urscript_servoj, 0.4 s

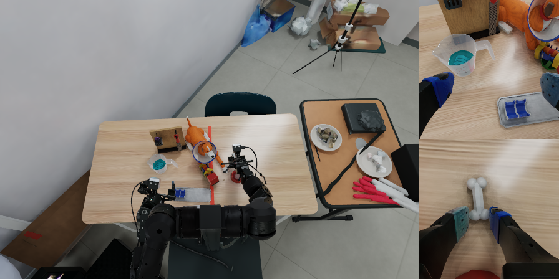R joints 34 12 -47 35 44 -10 -21, 401 -137 13, 58 5 -82, 8 -100 0, 20. L joints 48 -20 -23 123 -26 -18 16, 223 216 202, 86 -18 -47, -21 -98 0, 88. Camera -122 -6 1276, 46 1 -89, -2 -100 -1
servoj([0.5869, 0.2022, -0.8124, 0.6053, 0.7623, -0.1720, -0.3625]) # right
rq_move(201) # right
servoj([0.8431, -0.3516, -0.4018, 2.1467, -0.4603, -0.3176, 0.2874]) # left
rq_move(16) # left

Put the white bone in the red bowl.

servoj([0.5614, 0.2517, -0.8120, 0.7402, 0.7620, -0.2198, -0.4226]) # right
rq_move(255) # right
rq_move(15) # left
